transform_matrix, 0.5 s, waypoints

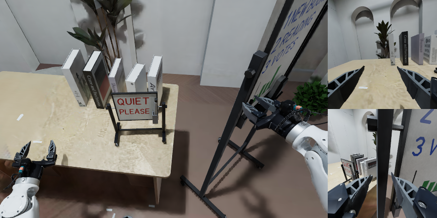R 569 -185 361, 78 60 -17, 61 -80 0, 45. L 430 609 125, 97 24 3, 25 -96 -11, 78. Camera 79 38 852, 64 9 -76, 14 -99 0
right matrix: 0.133 0.607 0.784 0.569 0.105 -0.795 0.597 -0.185 0.986 0.003 -0.169 0.361; gripper: 0.045
left matrix: 0.001 0.245 0.970 0.430 -0.113 -0.963 0.244 0.609 0.994 -0.110 0.027 0.125; gripper: 0.078

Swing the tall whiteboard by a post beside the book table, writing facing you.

right matrix: 0.107 0.777 0.621 0.575 0.142 -0.630 0.763 -0.193 0.984 0.006 -0.178 0.359; gripper: 0.044
